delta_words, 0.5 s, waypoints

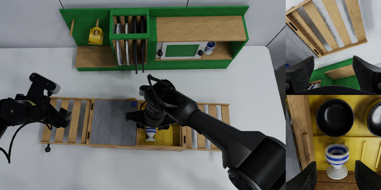R 25 717 156, -6 99 -11, 100 6 -5, 47. L -259 638 191, 18 93 33, -88 0 47, 70. Camera 799, 0 94 35, 100 0 0

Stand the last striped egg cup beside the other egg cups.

R down 44 near 2 tipnear 3 ccw 1 tipright 3 close 1 L right 0 tipaway 0 close 1
